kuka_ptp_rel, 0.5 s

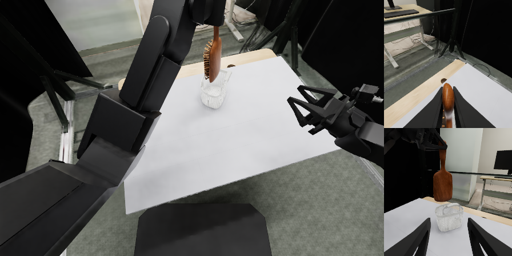R joints 2 52 20 -99 -42 25 -18, 501 -237 228, 69 72 9, 72 -70 1, 50. L joints 39 0 -30 96 22 12 -60, 674 -32 359, 80 -48 -37, -48 -87 10, 13. Torso joints 120. Base. Camera 217 25 572, 49 2 -87, 0 -100 -2

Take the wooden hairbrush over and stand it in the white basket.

R: PTP_REL {A1 0.34, A2 0.28, A3 -0.28, A4 0.39, A5 -0.06, A6 0.03, A7 -0.29}
R: GRIP(49.8)
L: PTP_REL {A1 2.04, A2 1.28, A3 -3.79, A4 -3.57, A5 -3.41, A6 6.45, A7 2.82}
L: GRIP(0.0)
